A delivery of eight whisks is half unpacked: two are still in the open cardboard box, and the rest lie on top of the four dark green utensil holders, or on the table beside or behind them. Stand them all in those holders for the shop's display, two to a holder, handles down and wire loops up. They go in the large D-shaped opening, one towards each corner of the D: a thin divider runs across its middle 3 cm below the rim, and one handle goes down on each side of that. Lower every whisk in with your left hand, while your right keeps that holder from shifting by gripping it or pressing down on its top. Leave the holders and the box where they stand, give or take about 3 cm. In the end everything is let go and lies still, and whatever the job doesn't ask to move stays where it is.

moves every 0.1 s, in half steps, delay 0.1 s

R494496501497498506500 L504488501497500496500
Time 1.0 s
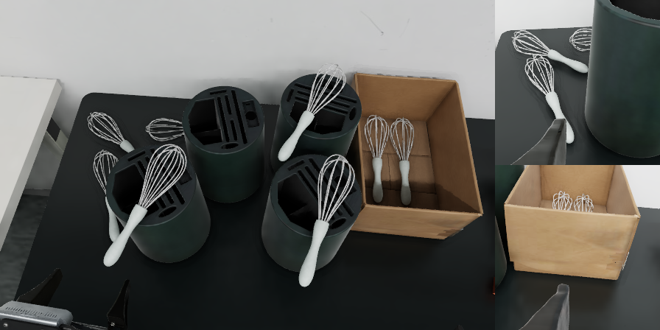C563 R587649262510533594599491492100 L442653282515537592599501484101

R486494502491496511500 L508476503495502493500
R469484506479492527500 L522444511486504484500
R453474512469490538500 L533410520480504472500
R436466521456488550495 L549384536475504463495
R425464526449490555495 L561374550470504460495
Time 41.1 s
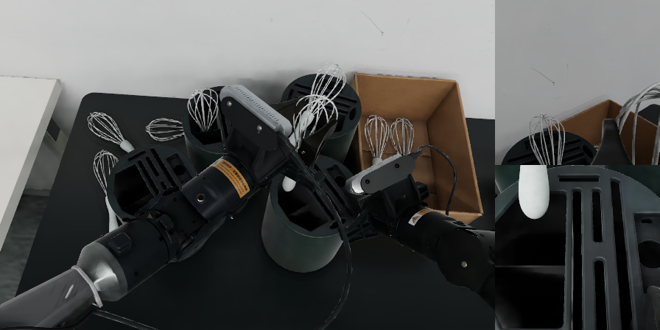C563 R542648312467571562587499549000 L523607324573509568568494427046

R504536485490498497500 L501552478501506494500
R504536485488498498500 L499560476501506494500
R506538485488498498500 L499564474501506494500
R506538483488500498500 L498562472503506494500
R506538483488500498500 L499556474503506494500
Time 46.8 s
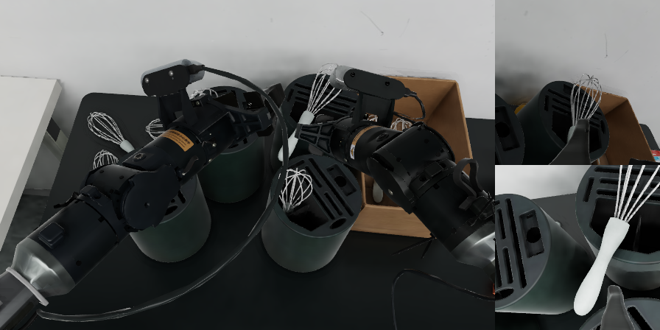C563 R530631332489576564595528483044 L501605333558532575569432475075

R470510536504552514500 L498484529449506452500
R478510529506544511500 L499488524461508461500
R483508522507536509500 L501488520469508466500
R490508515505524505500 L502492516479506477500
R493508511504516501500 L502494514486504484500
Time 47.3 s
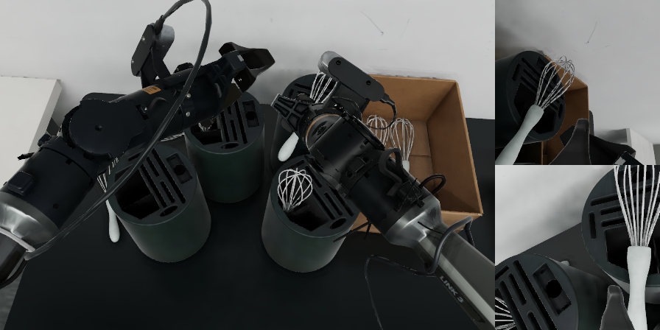C563 R525631337501573568584537459044 L501601337569534564548413494075

R497510506502508500500 L500498512493502491500
R498512502 L499502510495500495500
R498512500 L499502510
R498512500 L499504510
R498512500 L499504510
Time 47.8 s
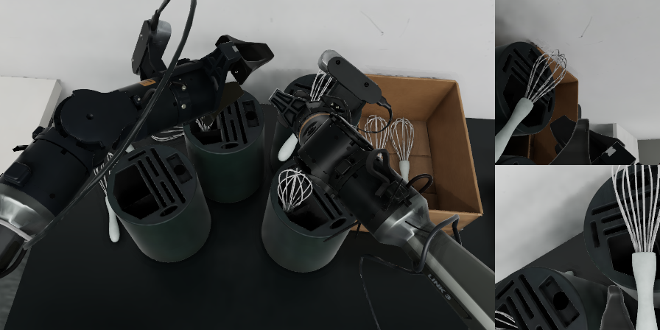C563 R524631338504572570580539455044 L501601337571533562544410497075

R498512500 L499504510
R498512500 L499504510
R498512500 L499504510
R498512500 L499504510
R498510500 L499504510
R500506500 L499502508
L499500508
L499500506
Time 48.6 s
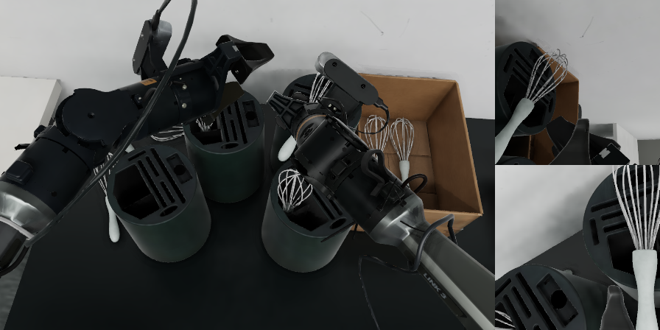C563 R524632339504572569581538455044 L501601338571533562544410498075

L497502506
L497502506
L499502506
L499502506
L499502506
L499502506
L499502506
L499502506
R501506504497502496500 L499502506
R501514508493502491500 L499502506
R500526514488504485500 L499502504
R498534518485504480500
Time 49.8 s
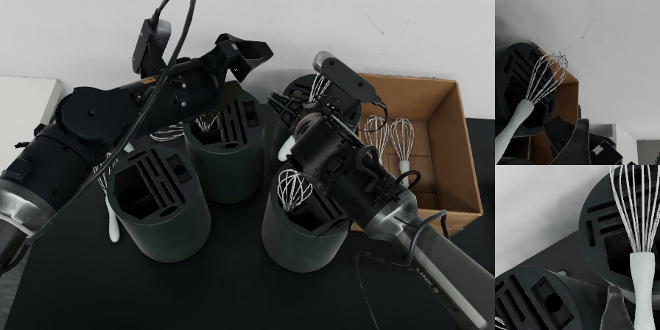C563 R524634340509573567582532453044 L501601339571533562543410498075

R494556513484502484500
R489576506484500488500
R486568502487500496500
R486552500492500499500
R490528499
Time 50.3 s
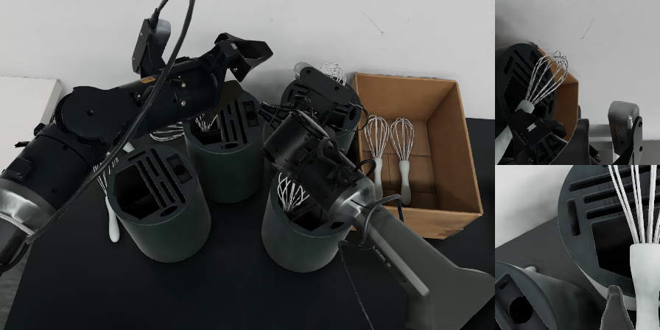C563 R523647342517578560585519451044 L501601339571533562543410498075

R490512499
R492506499
R492506501
R492506501501500504495
R492504499501500504495
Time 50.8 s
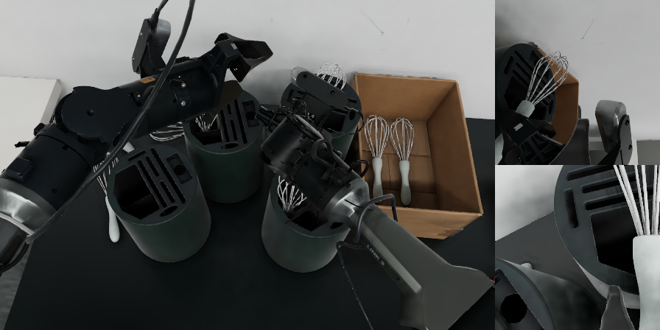C563 R523648342518579559585519450043 L501601339571533562543410498075

R492504499501500504490
R494504499501500504490
R494504501501500504490
R494502501501500504490
R494502501501500504490
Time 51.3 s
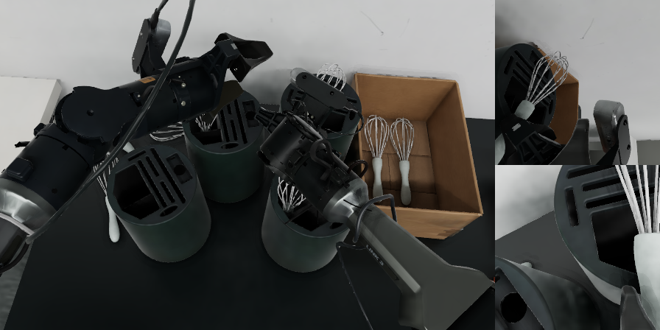C563 R523648342517579559585519450026 L501601339571533562543410498075

R494502501501500504490
R494502501501500504490
R494502501501502504492
R496502501501502504494
R496502499501500504495
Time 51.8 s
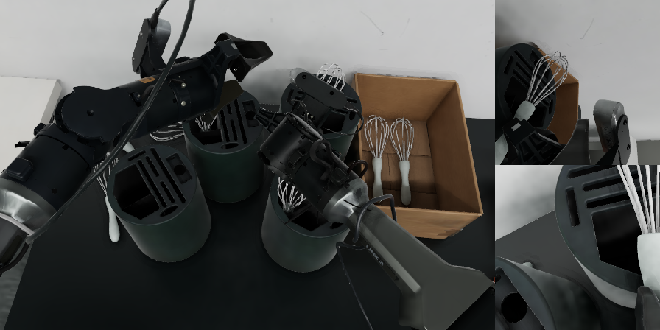C563 R523648342517579559585519450009 L501601339571533562543410498075

R496502499501500504495
R496502499498500502495
R496502499498500502495
R498502498500500502505
hold
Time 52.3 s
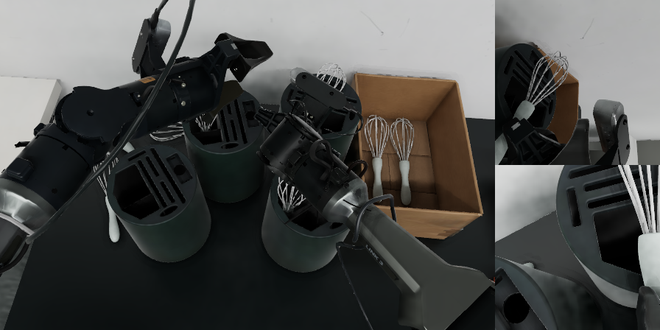C563 R523648342517579560585519450009 L501601339571533562543410498075

hold
hold
hold
hold
hold
hold
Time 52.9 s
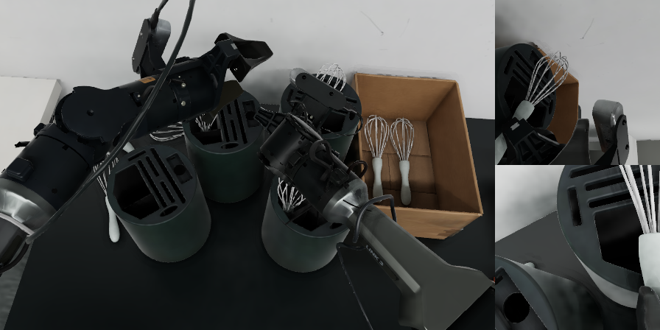C563 R523648342517578560585520451009 L501601339571533562543410498075

R500494498
R502486498 L500500502
R508456497504498501500 L501500504
R516428498508496501500 L503500506
R528406510517474490500 L503502508500498498500
R535396524523454479500 L502502512
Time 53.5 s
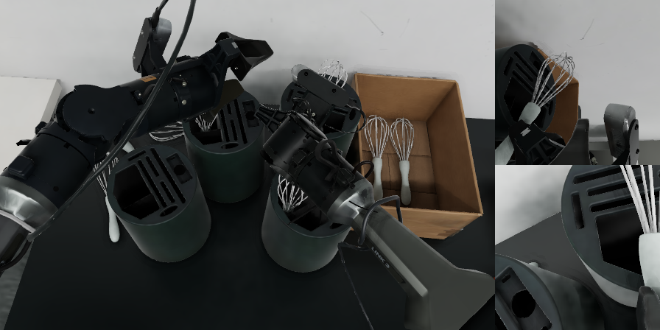C563 R523644342515578561586521453009 L501601339571533562543410498075

R538414525526442466500 L502502514499496496500
R537434523525438458500 L502500514499496496500
R530450512526436454500 L504498514
R525456509526436452500 L504498514
R521458503528438452500 L508500511
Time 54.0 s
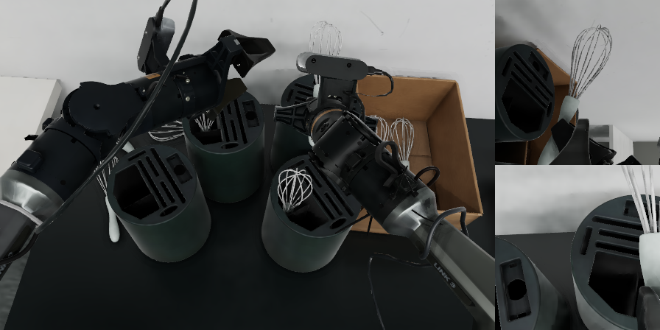C563 R529633344502568574600503494009 L502602341572532562541409500075

R518456502530440450500 L509500507
R516456498532440449500 L511500507
R514458496534442449500 L515500504502500502500
R511460492532446451500 L513500504
R511462490532450453500 L512502502
